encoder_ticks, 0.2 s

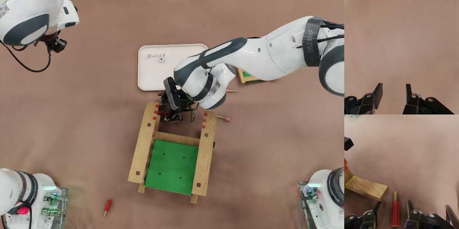R joints 23 45 37 -113 77 167 -134, 301 72 16, -19 68 -71, 96 27 0, 41. L joints -23 -17 -4 -137 30 114 -22, 433 435 301, 15 44 -88, -28 -84 -47, 38. Camera -82 7 1034, 35 2 -94, -1 -100 -2
2312,2559,2465,765,2925,3945,529,41,1788,1852,2003,492,2385,3340,1802,38

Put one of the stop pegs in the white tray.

2313,2558,2465,764,2925,3942,530,42,1789,1851,2003,490,2386,3341,1802,38
